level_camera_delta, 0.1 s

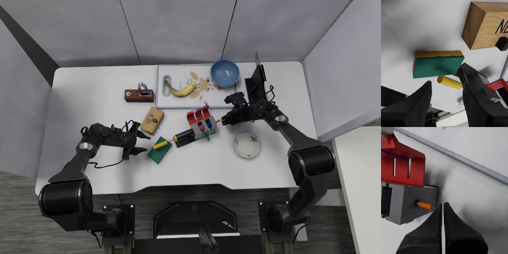R 147 927 327, -52 84 15, 78 39 50, 0. L -176 902 216, 58 81 7, 32 -31 90, 40. Camera 998, 0 95 30, 100 0 0

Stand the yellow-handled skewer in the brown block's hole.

R500500500 L505497490476468480500
